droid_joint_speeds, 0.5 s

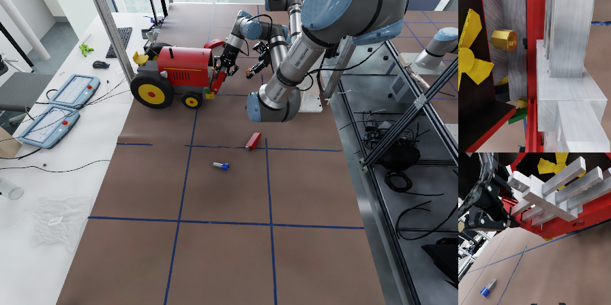R joints -1 -67 90 -5 48 63, 300 -8 143, 67 66 -34, 32 -67 -67, 25. L joints -23 -146 -98 -52 -75 14, 459 91 204, 39 43 -81, -91 7 -41, 40. Camera 375 1114 1009, 2 -56 -83, -100 -3 0

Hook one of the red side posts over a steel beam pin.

[0.00, 0.00, 0.00, 0.00, 0.00, 0.00, 0.73, 0.02, -0.08, 0.10, 0.10, 0.05, -0.05, 1.00]
